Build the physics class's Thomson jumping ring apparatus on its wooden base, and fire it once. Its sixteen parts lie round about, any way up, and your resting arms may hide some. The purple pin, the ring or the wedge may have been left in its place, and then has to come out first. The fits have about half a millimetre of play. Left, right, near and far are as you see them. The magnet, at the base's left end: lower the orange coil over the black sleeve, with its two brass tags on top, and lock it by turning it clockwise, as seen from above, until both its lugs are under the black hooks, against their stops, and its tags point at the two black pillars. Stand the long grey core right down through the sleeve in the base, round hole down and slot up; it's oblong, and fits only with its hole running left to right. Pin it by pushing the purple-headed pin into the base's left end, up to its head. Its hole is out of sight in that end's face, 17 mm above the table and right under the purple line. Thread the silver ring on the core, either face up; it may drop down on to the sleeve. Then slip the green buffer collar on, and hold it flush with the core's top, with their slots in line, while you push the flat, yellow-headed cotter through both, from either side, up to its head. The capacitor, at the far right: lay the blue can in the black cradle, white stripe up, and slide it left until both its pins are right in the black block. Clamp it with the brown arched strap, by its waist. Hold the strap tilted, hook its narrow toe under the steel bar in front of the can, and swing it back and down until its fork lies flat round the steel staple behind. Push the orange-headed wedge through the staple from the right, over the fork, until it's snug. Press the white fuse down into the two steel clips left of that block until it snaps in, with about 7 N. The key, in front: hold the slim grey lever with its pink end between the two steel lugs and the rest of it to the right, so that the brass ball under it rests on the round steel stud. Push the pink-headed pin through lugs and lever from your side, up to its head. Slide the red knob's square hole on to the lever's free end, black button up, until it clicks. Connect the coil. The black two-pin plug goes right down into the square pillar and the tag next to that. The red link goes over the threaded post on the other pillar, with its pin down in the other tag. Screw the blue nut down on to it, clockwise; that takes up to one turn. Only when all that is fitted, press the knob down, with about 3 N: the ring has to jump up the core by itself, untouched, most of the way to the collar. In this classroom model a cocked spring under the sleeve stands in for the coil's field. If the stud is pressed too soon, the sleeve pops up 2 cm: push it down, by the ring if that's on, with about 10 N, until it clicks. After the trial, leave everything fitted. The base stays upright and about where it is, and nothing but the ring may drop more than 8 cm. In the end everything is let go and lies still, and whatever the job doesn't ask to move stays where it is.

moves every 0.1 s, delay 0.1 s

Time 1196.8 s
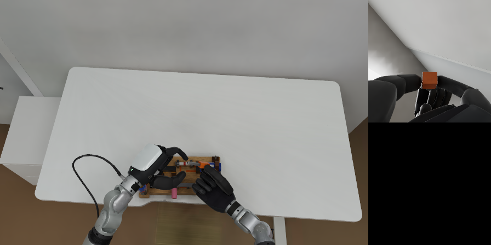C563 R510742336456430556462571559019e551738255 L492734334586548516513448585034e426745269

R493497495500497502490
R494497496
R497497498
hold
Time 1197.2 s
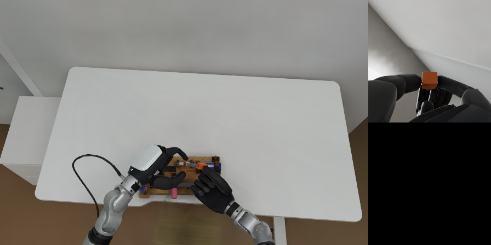C563 R508741335456429555460570558019e551738255 L492734334586548516513448585034e426745269

hold
hold
hold
L506504502501500499500
L511507503501500498500
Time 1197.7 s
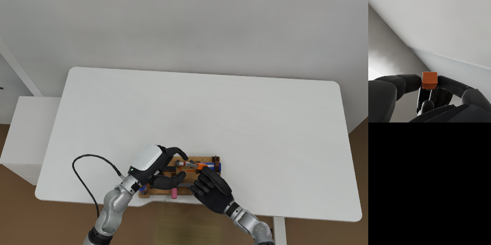C563 R508741335456429555459571558019e551738255 L493734335587546516512448584034e427746269

L513509503502501498500
L512510502
L508508501
L508507500
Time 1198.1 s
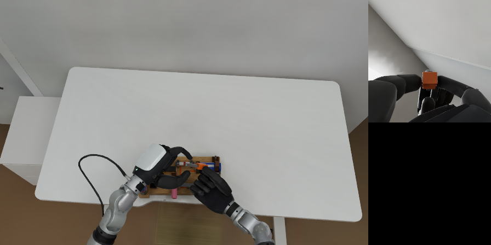C563 R508741335456429555459571558019e551738255 L496736336588545516512447584034e429747270

L508506501
L509506501
L508505501
L507504500
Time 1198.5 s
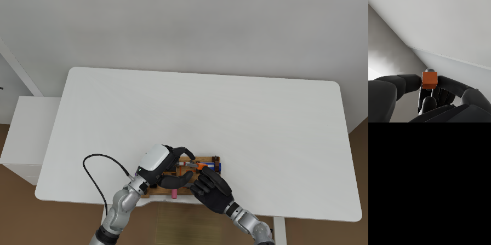C563 R508741335456429555459571558019e551738255 L498737336588545517512446584034e430747270

L506504500
L504504500
L503503500
L503502500500500500468
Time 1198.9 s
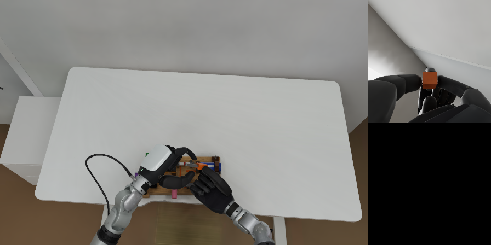C563 R508741335456429555459571558019e551738255 L499738336588545517512446584034e430747270

L503502500500500500468
L502502500
L502502499
L502501499
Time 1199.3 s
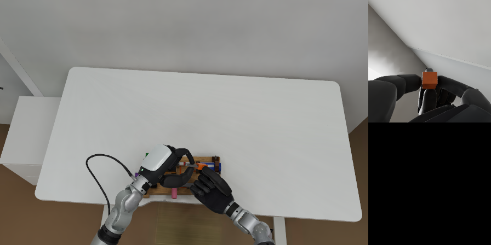C563 R509741334456429555459571558020e551738255 L499738336588545517511446584005e431748270

L501502499
L501501499
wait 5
R500500500500500500526
R500500500500500500526
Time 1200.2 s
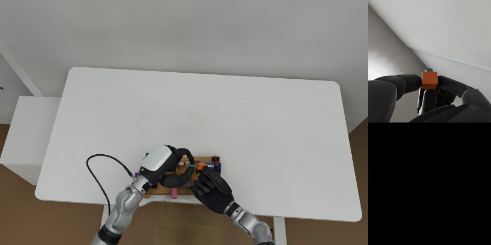C563 R509741335456429555459571558020e551738254 L499738336588545517511446583005e431748270

R500500500500500500514
R501501501500501500505e496504499 L498497503
R505507496e494505495 L498497503
R510515491 L498497503
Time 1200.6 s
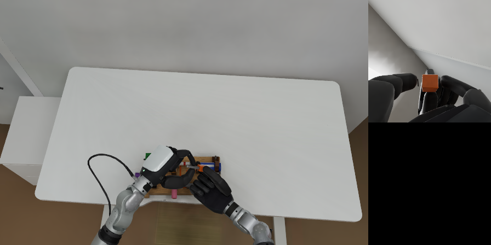C563 R509742334457428555458570558033e551739254 L500739336587546516513447584005e431748270

R513521488 L498498502
R513521487 L499499501
R508513490504501493500 L495499497504496497500
R503507493508501487500e495504494 L490499494507491495500
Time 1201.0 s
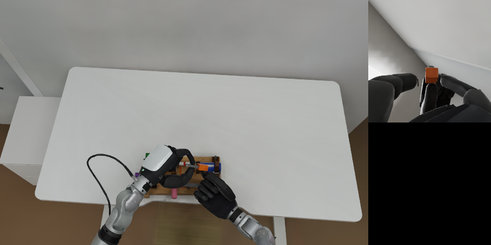C563 R513746330456428554461570560033e550739252 L499739336588544518510446584005e431748268

R499501496512502483500e495504494 L488498491510489493500
R500498498514502481500 L488494491512489493500
R501497499514503481500 L489494490512489493500
R500497499514503482500 L489495489512489493500
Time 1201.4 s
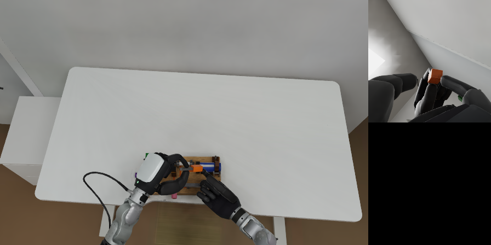C563 R512746330442432544476566571033e549740250 L493740334587534536492438578005e431751257

R500496498514503482500 L490495488512489493500
R500497498513502483500 L492496488511491494500
R500498499510502487500 L497498490507495496500
R500498499510502487500 L502501492503499498500
